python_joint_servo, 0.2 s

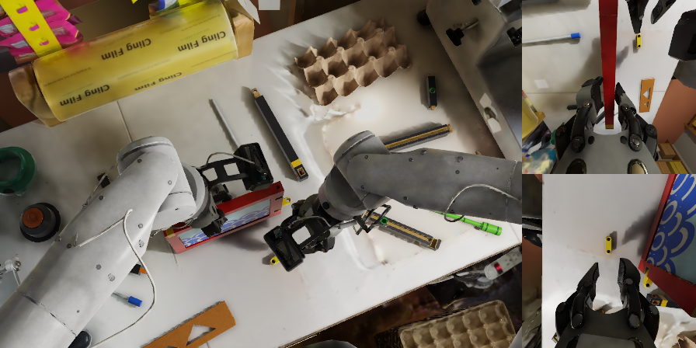R joints 42 -42 -47 -108 -14 -47 24, 356 -132 47, -10 49 -87, 98 21 0, 34. L joints 140 77 -152 -79 -25 -36 -58, 435 -19 152, 0 -26 -97, -100 2 0, 19. Camera 200 2 1063, 28 -12 -95, -39 -92 0
right.servo_j([0.734, -0.731, -0.818, -1.889, -0.246, -0.814, 0.422])
right.gripper.move(0.034)
left.servo_j([2.440, 1.346, -2.645, -1.377, -0.439, -0.626, -1.016])
left.gripper.move(0.019)

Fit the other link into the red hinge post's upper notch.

right.servo_j([0.689, -0.744, -0.812, -1.893, -0.281, -0.774, 0.396])
right.gripper.move(0.035)
left.gripper.move(0.005)
